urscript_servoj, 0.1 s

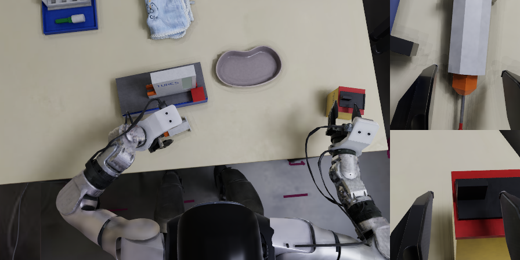R joints 27 -76 4 -15 75 -21 -21, 270 -343 102, 94 -25 -24, -26 -97 0, 43. L joints -36 59 -32 -27 -26 63 -46, 247 95 31, 16 -47 -87, -94 -34 1, 43. Camera 114 31 921, 15 -1 -99, -7 -100 0
servoj([0.4721, -1.3296, 0.0713, -0.2695, 1.3025, -0.3581, -0.3728]) # right
rq_move(119) # right
servoj([-0.6303, 1.0297, -0.5615, -0.4753, -0.4498, 1.1003, -0.8015]) # left
rq_move(117) # left

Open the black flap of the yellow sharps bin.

servoj([0.3770, -1.3125, 0.1184, -0.1731, 1.3145, -0.3156, -0.2995]) # right
rq_move(122) # right
servoj([-0.6349, 0.9896, -0.5948, -0.4436, -0.4221, 1.0879, -0.7748]) # left
rq_move(120) # left
